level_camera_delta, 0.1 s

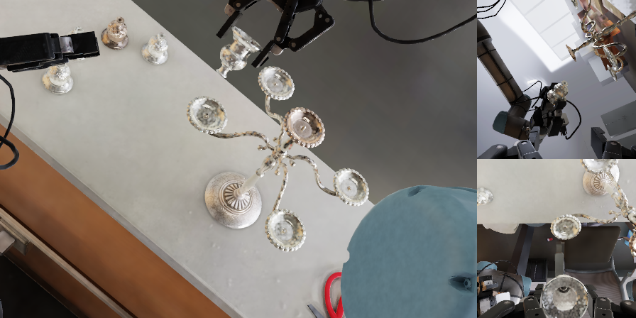R 198 504 428, -37 77 -52, 81 -1 -58, 50. L 25 545 411, 93 -27 24, 10 83 54, 63. Camera 847, 32 83 45, 93 -36 0

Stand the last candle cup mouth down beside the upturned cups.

R407515508473500507460 L500500500500500500499
